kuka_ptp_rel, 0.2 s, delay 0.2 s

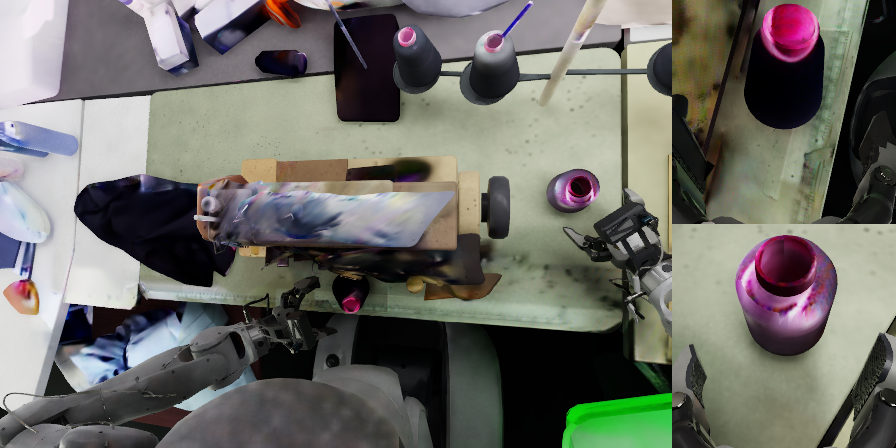R joints -113 -31 98 -87 -50 -37 -4, 378 -411 76, 71 50 -50, 58 -82 -1, 108. L joints 102 -24 -41 -127 93 0 -5, 178 91 81, 39 -73 -56, -91 -25 -32, 108. Camera 305 -196 947, 5 30 -95, 2 -95 -30

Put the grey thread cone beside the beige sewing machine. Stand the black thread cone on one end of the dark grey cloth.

R: PTP_REL {A1 3.39, A2 -0.89, A3 -2.94, A4 0.71, A5 -0.68, A6 1.29, A7 0.95}
R: GRIP(108.9)
L: PTP_REL {A1 -1.68, A2 -3.58, A3 0.70, A4 2.03, A5 0.98, A6 -1.84, A7 -1.12}
L: GRIP(108.4)
